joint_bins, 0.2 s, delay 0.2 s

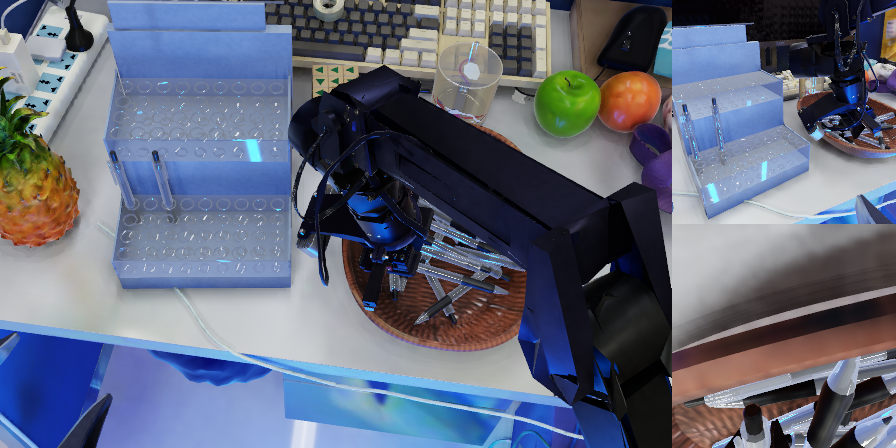R joints 32 137 118 -78 18 -36, 397 -124 34, 2 -33 -94, 93 -34 14, 9. L joints -19 3 1 2 15 2, 216 185 185, 83 -55 -2, -55 -83 -1, 88. Camera -3 -1 724, 55 -5 -83, -4 -100 4

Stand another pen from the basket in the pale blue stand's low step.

128 129 130 126 129 127 0 128 128 128 128 128 128 255
